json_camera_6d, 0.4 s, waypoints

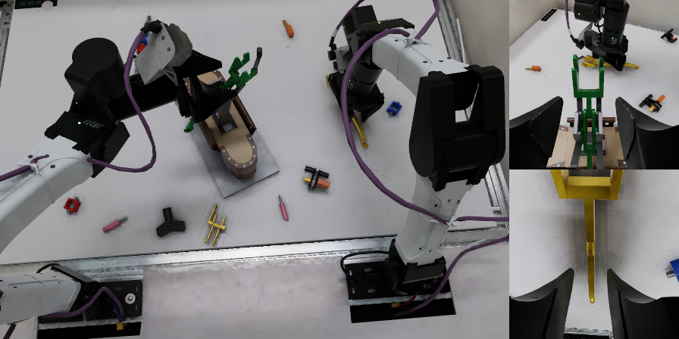R 227 -118 870, 0 29 96, 95 -29 9, 37. L -55 -154 639, 89 -39 23, 44 84 -31, 60. Camera 804, -1 -33 -94
{"right": {"position": [0.227, -0.118, 0.870], "rotation": [-0.302, -0.911, 0.281, 0.953, -0.289, 0.087], "gripper": 0.037}, "left": {"position": [-0.055, -0.154, 0.639], "rotation": [0.074, -0.377, -0.923, 0.444, 0.842, -0.308], "gripper": 0.060}}

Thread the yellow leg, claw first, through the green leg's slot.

{"right": {"position": [0.225, -0.122, 0.875], "rotation": [-0.304, -0.917, 0.260, 0.953, -0.293, 0.082], "gripper": 0.036}, "left": {"position": [-0.055, -0.154, 0.639], "rotation": [0.076, -0.378, -0.923, 0.444, 0.841, -0.308], "gripper": 0.060}}
